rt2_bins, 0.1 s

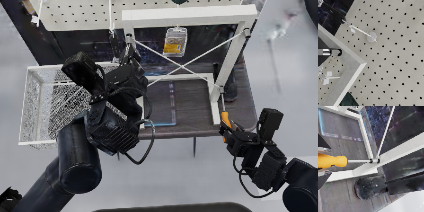R 409 -218 145, 76 23 -60, 1 -94 -34, 28. L 500 49 413, 97 -12 -22, 2 -83 56, 0. Camera 137 0 925, 41 -1 -91, -3 -100 0

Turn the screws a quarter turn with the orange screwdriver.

0 128 127 128 143 128 128 255 128 128 128 128 128 128 255
